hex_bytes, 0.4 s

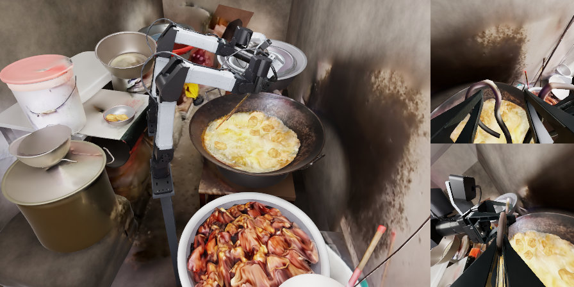R 202 509 1087, 33 17 93, 77 52 -37, 6. L 251 516 1152, 86 25 -44, -41 -16 -90, 66. Camera 948, 0 63 78, 100 0 0

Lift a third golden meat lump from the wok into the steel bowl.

8718417F48087767F0FFF82F7F785081D8117794DD
